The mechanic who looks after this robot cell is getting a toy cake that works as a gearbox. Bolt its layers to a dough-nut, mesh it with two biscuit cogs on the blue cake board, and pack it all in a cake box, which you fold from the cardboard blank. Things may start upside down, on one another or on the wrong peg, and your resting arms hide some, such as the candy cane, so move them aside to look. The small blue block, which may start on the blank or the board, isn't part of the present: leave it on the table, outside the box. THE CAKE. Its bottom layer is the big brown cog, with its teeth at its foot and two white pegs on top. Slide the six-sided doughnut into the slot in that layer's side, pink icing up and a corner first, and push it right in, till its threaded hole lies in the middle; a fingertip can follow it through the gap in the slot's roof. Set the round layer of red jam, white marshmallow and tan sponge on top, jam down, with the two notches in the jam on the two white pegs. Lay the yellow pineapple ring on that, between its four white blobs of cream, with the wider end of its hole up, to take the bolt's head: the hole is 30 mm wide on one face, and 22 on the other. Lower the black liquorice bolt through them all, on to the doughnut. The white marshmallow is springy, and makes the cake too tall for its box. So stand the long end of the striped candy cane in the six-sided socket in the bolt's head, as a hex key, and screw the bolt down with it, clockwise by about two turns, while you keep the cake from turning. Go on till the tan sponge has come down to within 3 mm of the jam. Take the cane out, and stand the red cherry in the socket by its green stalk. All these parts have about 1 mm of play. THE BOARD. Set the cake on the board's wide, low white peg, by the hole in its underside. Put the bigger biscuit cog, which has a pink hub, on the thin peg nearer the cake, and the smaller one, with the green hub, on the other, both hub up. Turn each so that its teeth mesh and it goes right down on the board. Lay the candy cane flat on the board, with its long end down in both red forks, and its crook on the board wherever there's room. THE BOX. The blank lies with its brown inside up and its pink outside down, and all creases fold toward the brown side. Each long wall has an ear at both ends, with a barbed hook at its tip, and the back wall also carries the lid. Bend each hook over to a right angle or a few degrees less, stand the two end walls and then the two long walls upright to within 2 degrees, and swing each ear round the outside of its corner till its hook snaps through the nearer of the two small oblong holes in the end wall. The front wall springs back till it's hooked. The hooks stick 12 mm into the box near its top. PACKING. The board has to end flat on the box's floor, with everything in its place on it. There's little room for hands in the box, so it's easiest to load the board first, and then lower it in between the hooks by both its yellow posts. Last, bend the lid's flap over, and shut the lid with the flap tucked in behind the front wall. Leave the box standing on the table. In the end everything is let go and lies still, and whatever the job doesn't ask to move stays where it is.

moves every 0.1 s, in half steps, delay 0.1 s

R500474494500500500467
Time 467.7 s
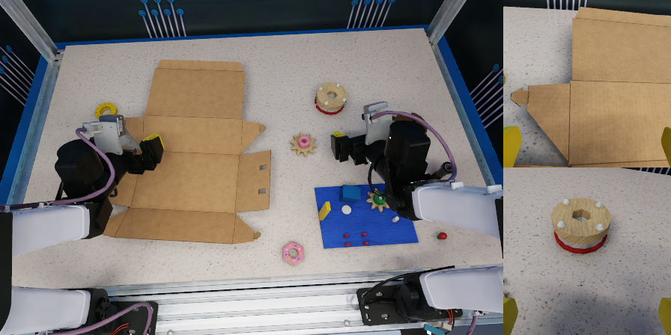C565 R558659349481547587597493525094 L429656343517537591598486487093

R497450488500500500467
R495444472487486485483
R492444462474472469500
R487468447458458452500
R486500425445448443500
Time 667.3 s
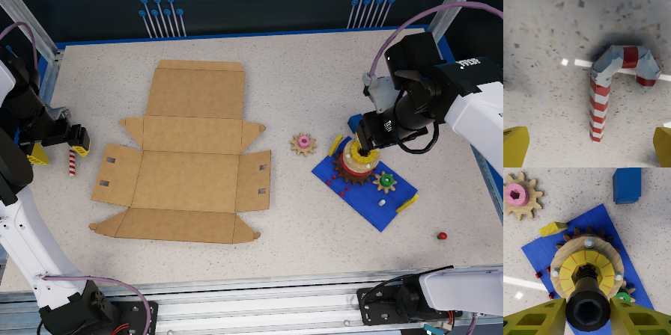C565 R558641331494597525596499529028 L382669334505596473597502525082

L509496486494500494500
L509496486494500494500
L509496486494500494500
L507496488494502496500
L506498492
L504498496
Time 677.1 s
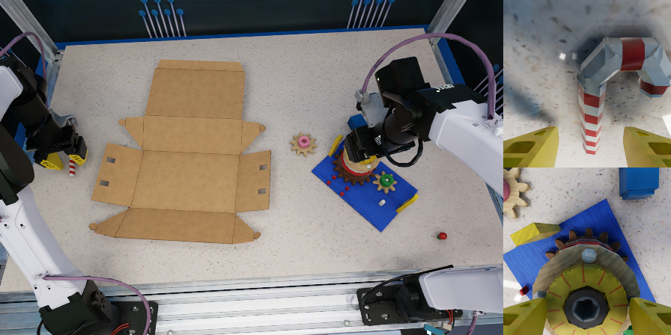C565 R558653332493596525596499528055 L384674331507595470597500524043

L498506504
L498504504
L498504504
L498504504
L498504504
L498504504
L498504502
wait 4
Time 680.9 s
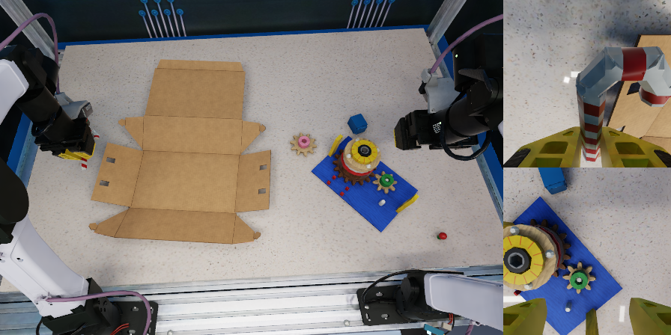C565 R581636327500595530600499501055 L404657328505599488600496508012

R621466444508536502500 L666450534557538473500
R574476462508520500500 L670444533559538473500
R527482481506504500500 L672440535561538471500
R492486496506492500500 L674442533559536469500
R488486499506492500500 L674440531556534467500
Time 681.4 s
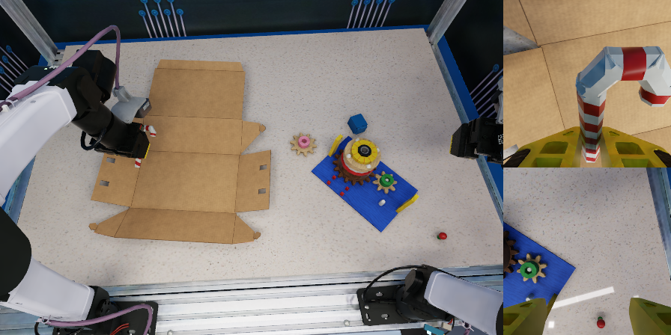C565 R600632318507595530598500479055 L437651328517598510596485476012

R490486501506494500500 L676438535556534467500
R490486501506494500500 L678436535558534465500
R492486500506496500500 L680434535554536459500
R492488500506496500500 L682432533552540453500
R492488498506496500500 L684428535550544449500
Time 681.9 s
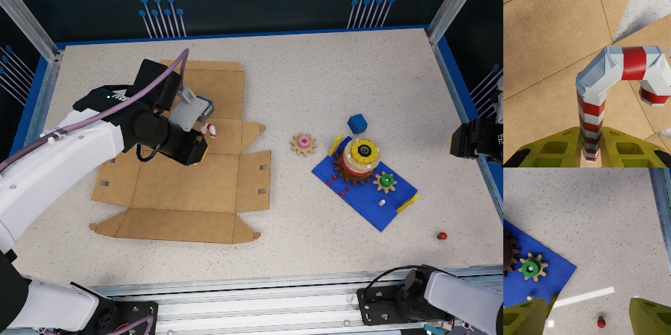C565 R600632318506595530598500480055 L470647328536590526583483447012

R492488498506496500500 L688434531545548448500
R492488498506496500500 L694442526543552448500
R492488500506494500500 L696446526541556448500
R492488498506494498500 L700434528545558446500
R492490498504496498500 L706414532551560443500
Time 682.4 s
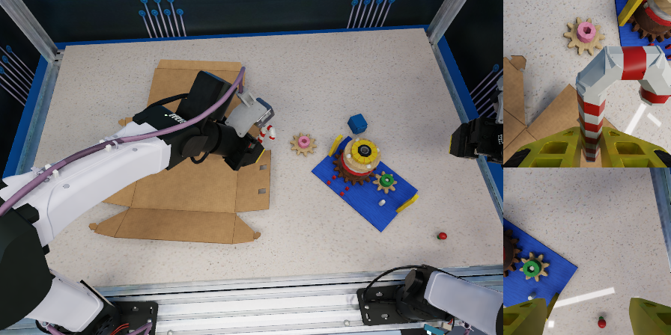C565 R600632318506595531598501480055 L499646328559576526562478425012

R494492498 L708406528553562441500
R494492500 L705404520553562439500
R494492500 L699410514551564441500
R494492500 L693414508549564441500
R496492500 L658422504545556448500
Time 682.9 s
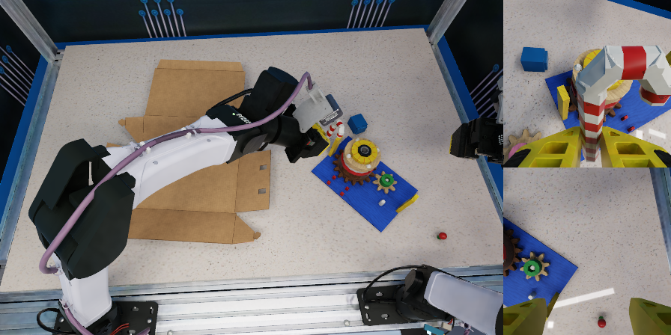C565 R600631318506595531598500481055 L535642331582555514528483406012

R496492500 L622432498540546454500
R496492500 L574446494530532466500
R496494500 L548452500523522473500
R496494500 L530462500519516477500
R496494500 L526470503517512479500
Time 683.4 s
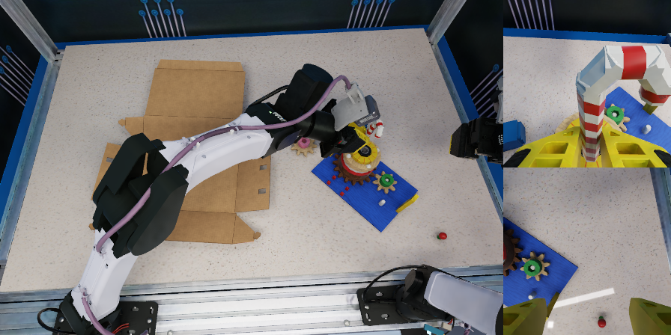C565 R600631318506595531598500481055 L556640332592539501504493400012

R496494500 L522470503517510481500
R496494500 L520468501515510481500
R496494500 L520468501515510483500
L518470501513510483500
L518470499513510483500
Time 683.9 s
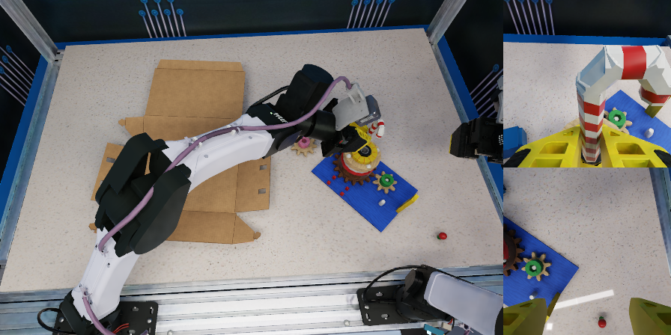C565 R599630318506594532598500481055 L556640332593538501503494400012

L518470499513510485500
L518470499513510485500
L518472499513510485500
L518472499511510485500
L518472499511510485500
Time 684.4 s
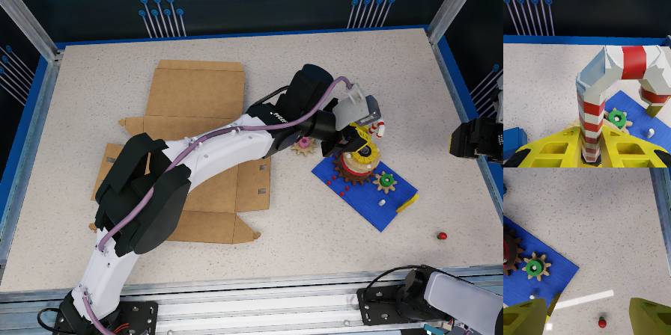C565 R599630318506594532598500482055 L556640332593537501503495400012

L518472499511510485500
L518472499511508485500
L518472501511508485500
L516470501511508485500
L516470501511508485500
L514470501511506487500
L514470501511506487500
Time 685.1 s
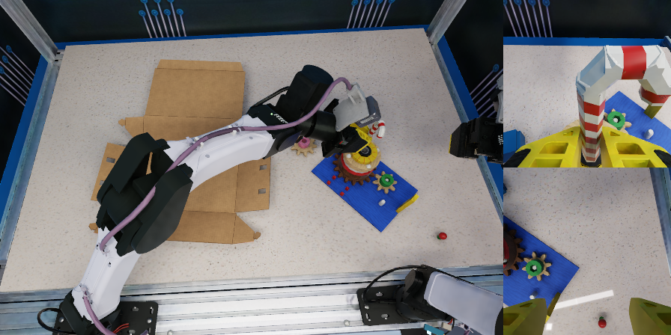C565 R599630318506594532598500482055 L557640332593536500501495400012

L514470501511506487500
L514470501511506487500
L514470501511506487500
L514470501511506487500
L514470501511506487500
L512474501509506490500
L508480502508504492500
L504490500
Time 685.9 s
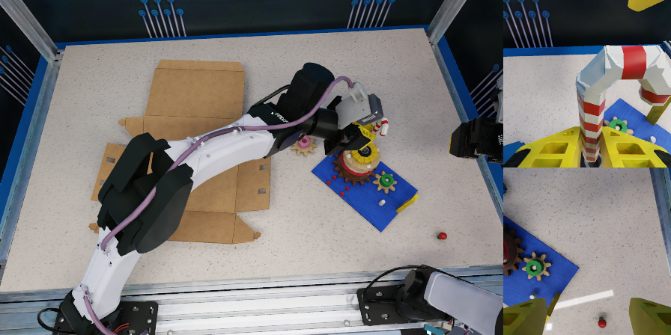C565 R599630318506594532598500482055 L558637332595532499499499400012

L502496500
hold
hold
hold
L502512500
L502520500
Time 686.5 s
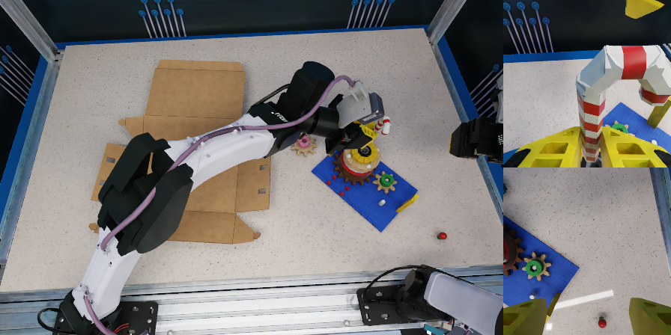C565 R599630318506594532598500482055 L559636332595531499499500400012

L502530500
L502538498
L500542496
L498548494
L496544494496500504500
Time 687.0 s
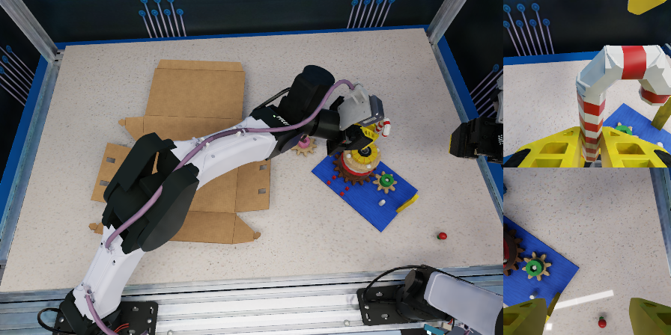C565 R599630318506594532598500482055 L560638333596529499498502400012

L494536496494498504500
L494528496496498504500
L494524496496498504500
L494524496494498504500
L492524496494498506500
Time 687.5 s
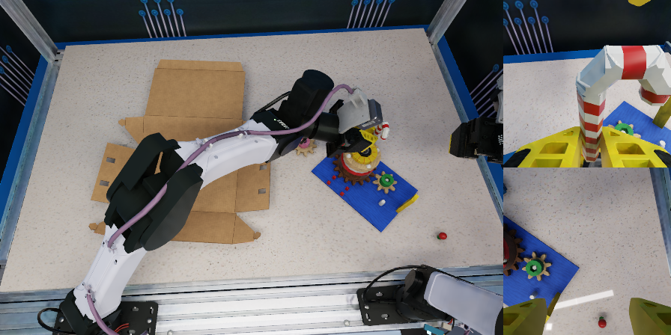C565 R599630318506594532598500482055 L560640332596529499498503400012

L492526496494498506500
L492526494494498506500
L492526496494498506500
L492526496494498506500
L492526494494498506500
L492526496494498506500
L492526496494498506500
L492526496494498506500
L492526494494498506500
L492524496494498506500
L494520496494498504500
L494516498
L494516498
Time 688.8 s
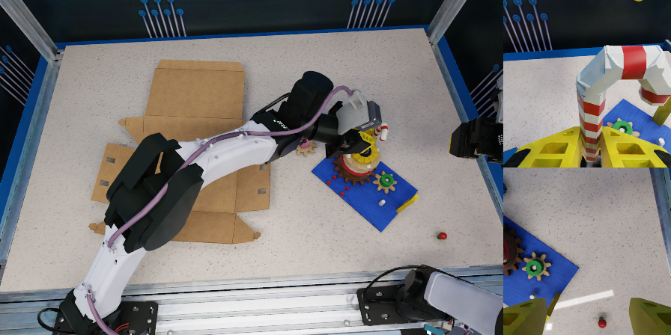C565 R599630318506594532598500482055 L560641332596530499498502400012

L494516498
L494516498
L494516498
L496512498
L498504500
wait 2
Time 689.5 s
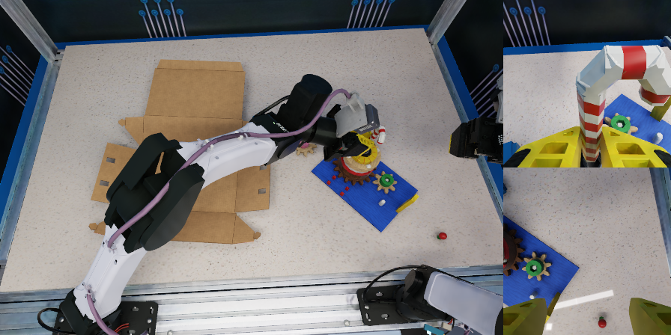C565 R599630318506594532598500482055 L559644332595531498498501400012

hold
L500500500
L498500500
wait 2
L500494502
L500494502
L500494502
L500494502
L500494502
L500496502
L500494502
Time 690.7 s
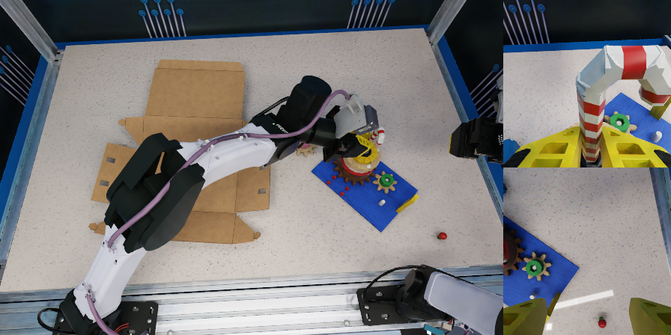C565 R599630318506594532598500482055 L559644331595531498498500400012

L500496502
L500496502
L500496500
L500496502
L500496502
L500496500
L500496502
L500496502
L500496500
L500496500
L500496502
L500496502
L500496502
L500496500
L500496502
L500496502
L500496502
L500496500
hold
L500496502
L500496502
L500496500
L500496500
L500496502
L500496502
L500496500
L500496500
L500496500
hold
L500496502
L500496502
L500496500
L500496502
L500496502
hold
L500496500
L500496500
hold
hold
L500496502
hold
L500496500
L500496500
L500496500
hold
L500496500
L500496500
hold
hold
hold
L500496500
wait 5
L500502500
L500506500
L500512500
L500516500
L500514502
L500512502
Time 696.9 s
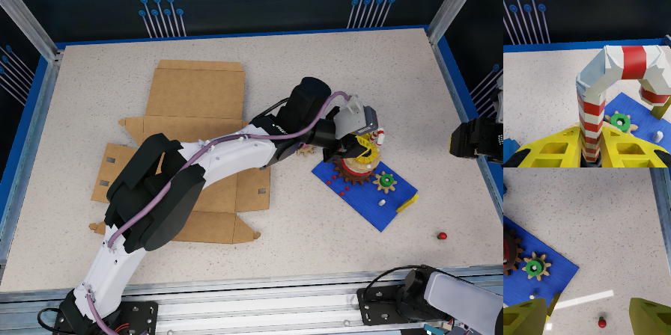C565 R599630318506594532598500482055 L559645331595531499499500400012

L500512502
L500512502
L500514500
L500514500
L500514500
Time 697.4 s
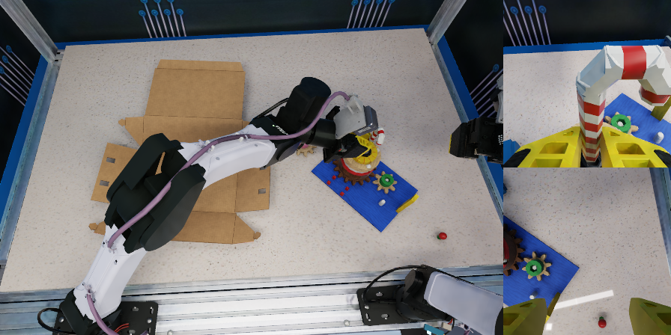C565 R599630318506594532598500482055 L559645331595530499499501400012

L500514502
L500514500
L500512502
L500514500
L500512502
L500514500
L500512502
L500512500
L500512502
L500512500
L500512500
L500514502
L500512502
L500514500
L500512500
L500514500
L500514502
L500512502
L500512500
L500512500
L500512500
L500514502
L500514502
L500512500
L500512500
L500512500
L500512500
L500512502
L500512502
L500512500
L500512500
L500512500
L500512500
L500512502
L500512500
L500512502
L500512500
L500512500
L500512500
L500512502
L500512500
L500512500
L500512500
L500512500
L500510502
L500510502
L500508502
L500504500
hold
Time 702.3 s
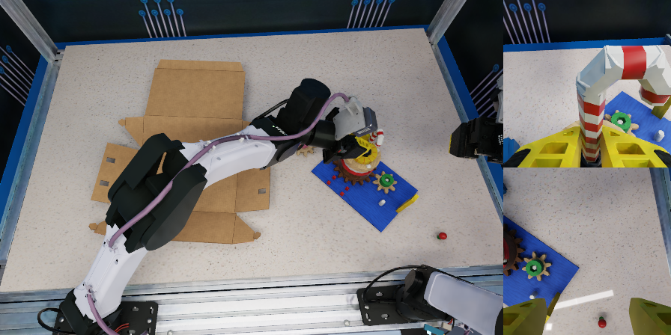C565 R599630318506594532598500482055 L559646331595531499499500400012

hold
L500508502
L500516502
L500520502
L500518500
L498514500
L498504500
hold
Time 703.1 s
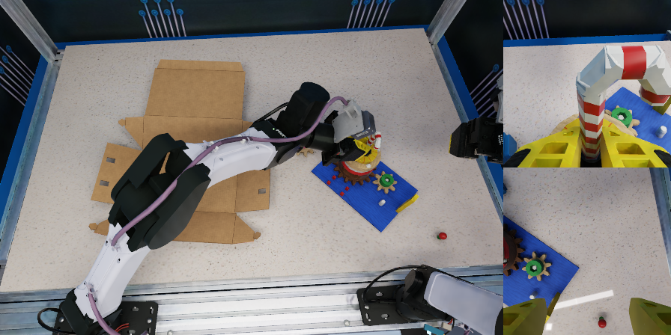C565 R599630318506594532598500482055 L559649331595531499499500400012

hold
hold
L500498502502500500540
L500498502502500500540
L500500502502500500540
L500498502502500500540
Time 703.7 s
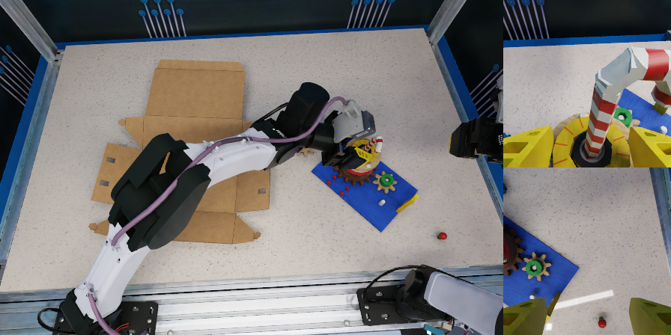C565 R599630318506594532598500482055 L559649331595531499499500400054

L500498502502500500535
L500498500502500500515
hold
hold
hold
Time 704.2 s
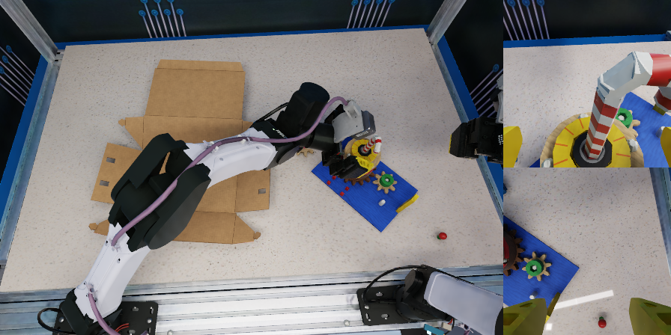C565 R599630318506594532598500482055 L559649331595531499499500400092

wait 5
R494474502500500500538 L474490501
R488448505500500500538 L446482503
R453442514492496504520 L422468502
R419460516481492511500 L412428504506502494500
R385492516467492514500 L396396501506492492500
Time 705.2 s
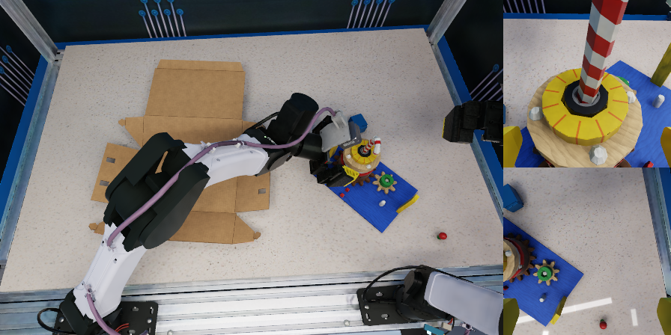C565 R595620323505593537599500487092 L551657330593537499501495400092

R373506514459494514500 L384388494504482496500
R371520515458498508500 L367398483498468502500
R375530516458502502500 L357410485494456508500
R400556509456506496500 L345428490491444512500
R422574506455508490500 L337442492485438517500
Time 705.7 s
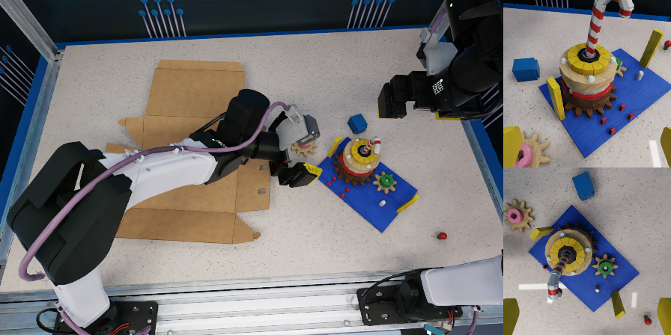C565 R566620331494598520600506501092 L527645326590541514517494402092

R466586494461510490500 L333456490479436521500
R493586488471510489500 L331464489475434523500
R509580486482510491500 L327474485473434523500
R511584489490508493500 L323484477471434525500
R510582497494506494500 L318494471467434526500
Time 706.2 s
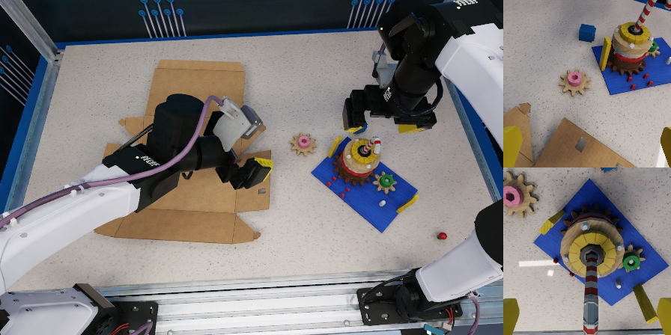C565 R558635331497600501600503499092 L496634324575551542553492416092

R508580502498506496500 L318498465467434526500
R506554506500506496500 L318504461463436524500
R506532504502504496500 L317508455459438522500
R508516504 L317512449455440520500
R510516495498504496500 L323506445457442518500
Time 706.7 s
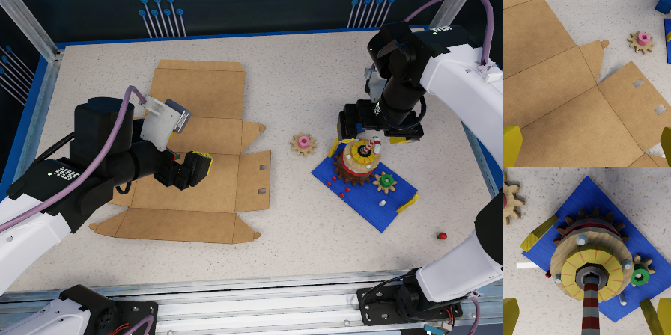C565 R557644332498600501600502498092 L462632322546567558583490445092

R509516490496504496500 L329492445461446514500
R511516487494504494500 L335482442465448514500
R511514487494504494500 L339482440465450514500
R511514487494504496500 L345482438465454514500
R511514487494504496500 L347486438463456514500
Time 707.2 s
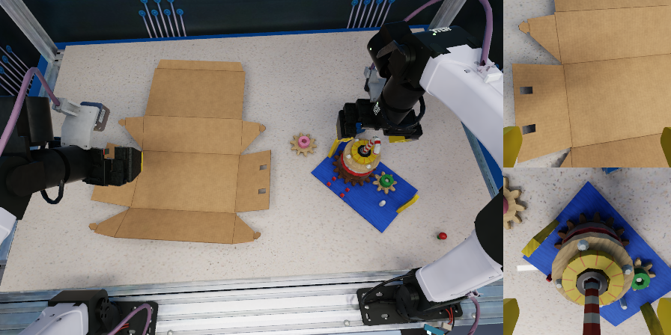C565 R557645333497600502600503498092 L430633317519581556598489482092

R509514488494504496500 L349492438461458512500
R509514488494504496500 L353494437461458512500
R509514488494504496500 L357490437461458512500
R509514488494504496500 L411488448472474507500
R509514488494504496500 L462488460480490505500
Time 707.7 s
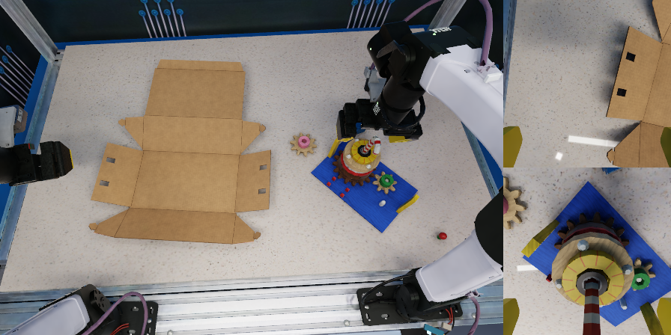C565 R557645333497600502600503498092 L394631310493592540598498522092

R509512490494504496500 L500488466488500501500
R508506494496504496500 L509486474492502498500
R506504496 L507484480494502500500
R506504496 L507482480
R506504496 L507482480
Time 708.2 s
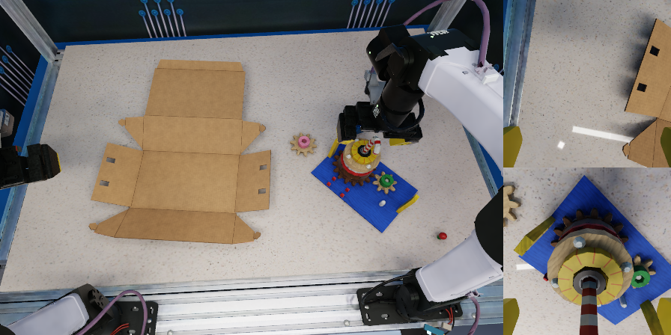C565 R558646332498600501600502497092 L391632308491593535597500525092

R504504496 L507484480
R504504496 L507482482
R504504496 L507482482
R504504496 L507482482
R504504496 L507482482
R504504496 L507482482
R504504496 L507486482
R504504496 L507494484
R502504496 L507498488
